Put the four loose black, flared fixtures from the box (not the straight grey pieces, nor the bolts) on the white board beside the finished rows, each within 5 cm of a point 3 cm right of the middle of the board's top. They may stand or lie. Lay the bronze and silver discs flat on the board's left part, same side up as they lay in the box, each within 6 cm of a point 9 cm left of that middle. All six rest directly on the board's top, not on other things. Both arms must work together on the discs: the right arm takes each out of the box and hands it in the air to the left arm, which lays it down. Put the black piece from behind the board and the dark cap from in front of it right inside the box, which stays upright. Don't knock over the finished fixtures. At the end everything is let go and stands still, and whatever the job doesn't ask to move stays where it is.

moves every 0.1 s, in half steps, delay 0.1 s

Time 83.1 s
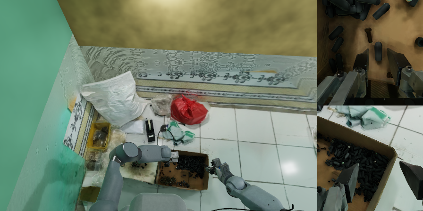C560 R581836338476577559593501537059e639716241 L516888347510599502509501400025e453744325

L500500498498498500490
L500500500500500500490
L500502500500500500477
L500502498500500500482
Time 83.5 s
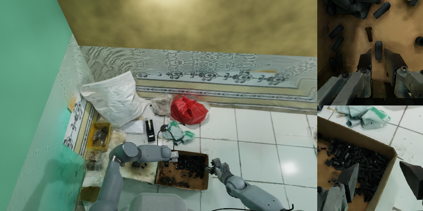C560 R581836338476577559593501537059e639716241 L515888347510599501509500400014e453744325

L500502498500500500491
L500502498500500500491
L500502498498500500491e491510495
Le489512496
L500488498
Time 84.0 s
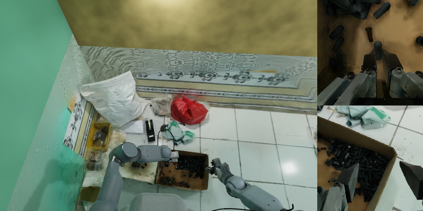C560 R581836338476577559593501537059e639716241 L515888347510599501509500400009e452744325

L500476498
L502448500
L502426500
L504448501
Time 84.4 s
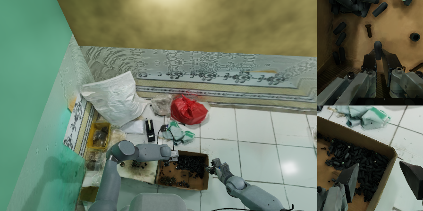C560 R581836338476577559593501537059e639716241 L515879347510600501510500400009e449741326

L506482497
L501502494
hold
hold
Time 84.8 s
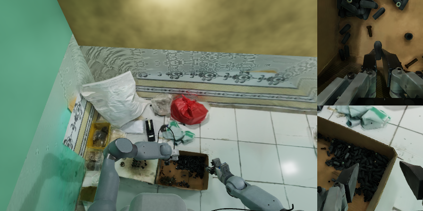C560 R581836338476577559593501537059e639716241 L516877347510599501509500400009e447738327

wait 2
L512516488
L527530476
L532540469
L527540476
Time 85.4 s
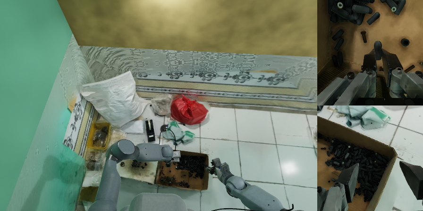C560 R581836338476577559593501537059e639716241 L519881343510599500509499400009e450741326

L515536490
L506532497
L500518502502500500514
L504504499500498500513
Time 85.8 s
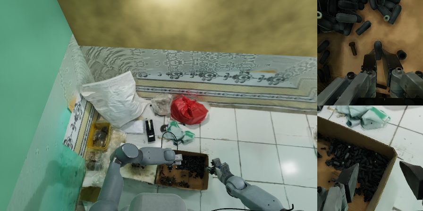C560 R581836338476577559593501537059e639716241 L521888341510600501509500400010e454747323

L504498501500500500510
hold
L502492500
L502482500
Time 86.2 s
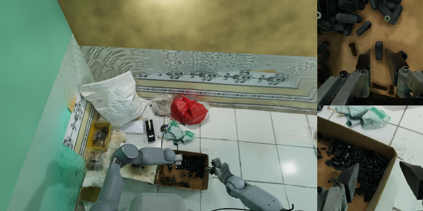C560 R581836338476577559593501537059e639716241 L521888341510600501509500400020e453747323

L502448502
L500420502
L506444501
L506480497
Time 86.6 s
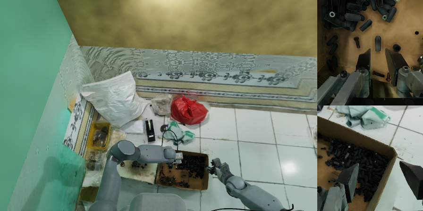C560 R581836338476577559593501537059e639716241 L521878342510600501509500400020e450742326

L499500496
hold
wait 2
L500476502
L503452504
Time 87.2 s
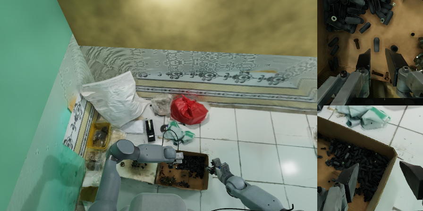C560 R581836338476577559593501537059e639716241 L522876341510600501509500400020e449739327

L509426509502500498508
L507418507502500498509
L503412506502502500520
L503410504500502502516e511398517
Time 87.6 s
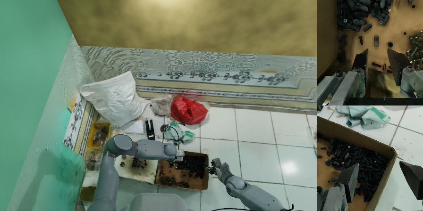C560 R581836338476577559593501537059e639716241 L523862342511599501510499401030e447727330

L502400502502502502536e512390512
L503392504504504499529
L500434500502504500519
L500478500500502500505e506472499
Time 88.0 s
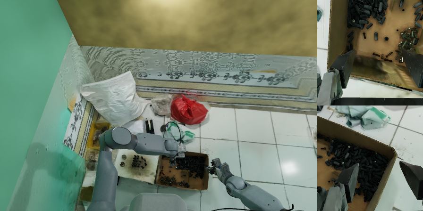C560 R581836338476577559593501537059e639716241 L523843343510599502510501400066e448709332

L499500494e508490499
hold
hold
hold
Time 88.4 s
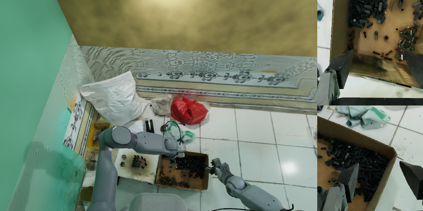C560 R581836338476577559593501537059e639716241 L523842343510599501509500400068e449706332

hold
hold
hold
hold
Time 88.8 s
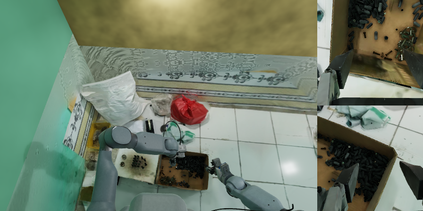C560 R581836338476577559593501537059e639716241 L523842343510599501509500400068e449706332

hold
hold
hold
hold
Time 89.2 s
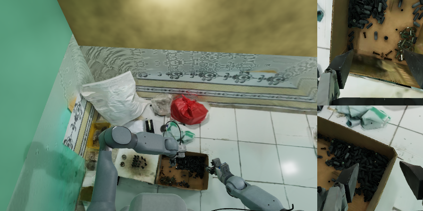C560 R581836338476577559593501537059e639716241 L523842342510599501509500400068e449706332

hold
hold
hold
hold
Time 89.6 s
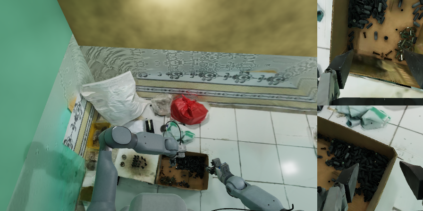C560 R581836338476577559593501537059e639716241 L523842342510599501509500400068e449706332

done
